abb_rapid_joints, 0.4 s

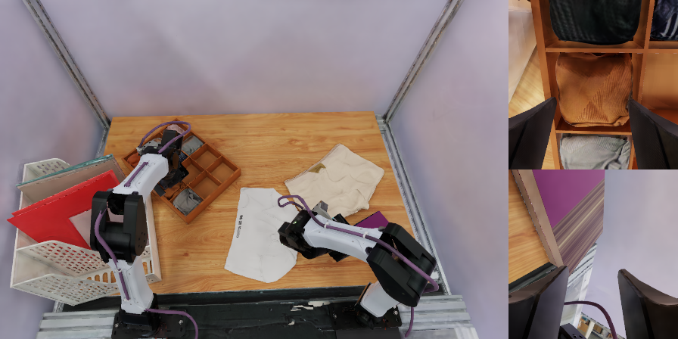R joints 49 94 52 -84 51 43, 172 -291 124, 34 -79 -50, 21 -46 86, 50. L joints -9 114 86 -45 -23 -50, 419 282 63, 30 34 -89, 71 -71 -3, 65. Camera -90 32 979, 52 -4 -85, -4 -100 2
T_ROB_R: MoveAbsJ [48.6,94.3,52.2,-84.3,51.0,42.7], vmax, fine, tool0;
T_ROB_R: g_MoveTo 50.0;
T_ROB_L: MoveAbsJ [-8.7,114.3,85.7,-45.3,-22.5,-49.8], vmax, fine, tool0;
T_ROB_L: g_MoveTo 64.8;

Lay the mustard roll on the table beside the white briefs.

T_ROB_R: MoveAbsJ [48.6,94.3,52.2,-84.4,51.0,42.7], vmax, fine, tool0;
T_ROB_R: g_MoveTo 50.1;
T_ROB_L: MoveAbsJ [-8.7,116.0,86.0,-45.5,-22.2,-50.0], vmax, fine, tool0;
T_ROB_L: g_MoveTo 65.0;
